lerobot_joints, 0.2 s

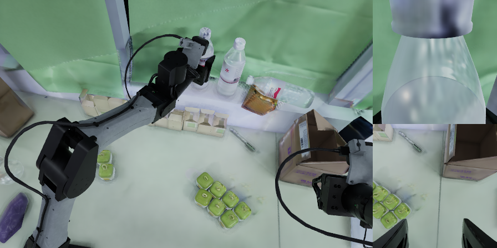R joints 3 62 90 -85 0 -1, 214 -298 323, 55 3 -84, 7 -100 0, 49. L joints -30 124 101 18 -8 0, 582 6 278, 92 -37 -9, -37 -93 -1, 64. Camera 11 -3 814, 51 3 -86, 15 -99 5
{"right_j1.pos": 3.2, "right_j2.pos": 61.6, "right_j3.pos": 90.0, "right_j4.pos": -85.2, "right_j5.pos": -0.2, "right_j6.pos": -0.8, "right_grip.pos": 50, "left_j1.pos": -29.6, "left_j2.pos": 124.0, "left_j3.pos": 100.9, "left_j4.pos": 17.8, "left_j5.pos": -7.5, "left_j6.pos": -0.4, "left_grip.pos": 65}

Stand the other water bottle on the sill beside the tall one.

{"right_j1.pos": 3.2, "right_j2.pos": 61.6, "right_j3.pos": 90.0, "right_j4.pos": -85.2, "right_j5.pos": -0.2, "right_j6.pos": -0.8, "right_grip.pos": 51, "left_j1.pos": -29.7, "left_j2.pos": 122.3, "left_j3.pos": 102.0, "left_j4.pos": 18.3, "left_j5.pos": -7.2, "left_j6.pos": -0.5, "left_grip.pos": 24}
